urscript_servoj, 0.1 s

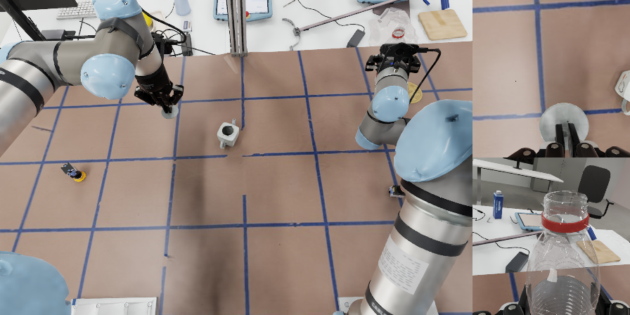R joints 76 -46 99 -216 -99 -10, 810 -488 175, 87 -38 -31, -33 -92 22, 61. L joints -93 -110 -86 -75 90 -1, 613 207 212, 0 0 -100, -5 -100 0, 8. Camera 179 -16 810, 41 4 -91, -1 -100 -5
servoj([1.3257, -0.7952, 1.7343, -3.7712, -1.7313, -0.1740]) # right
rq_move(79) # right
servoj([-1.6276, -1.9166, -1.4958, -1.3068, 1.5683, -0.0140]) # left
rq_move(231) # left

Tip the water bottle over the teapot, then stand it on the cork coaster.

servoj([1.2145, -0.7691, 1.6969, -3.7050, -1.7572, 0.0147]) # right
rq_move(254) # left
